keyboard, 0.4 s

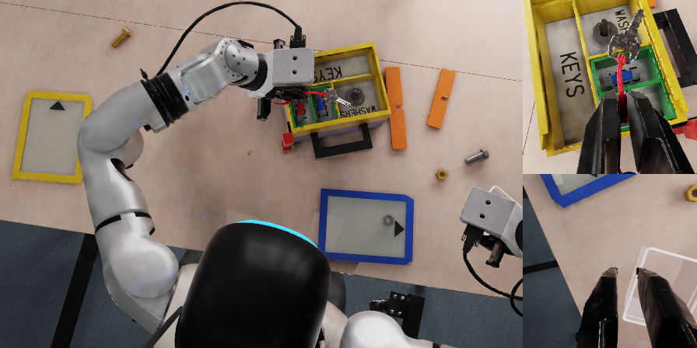R 329 821 62, -24 97 11, 45 1 89, 15. L 64 821 283, 70 71 -1, -4 3 -100, 7. Camera 920, 0 98 18, 100 0 0

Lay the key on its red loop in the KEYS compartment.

L> d20 f8 w21 k2 q6 j2 x7
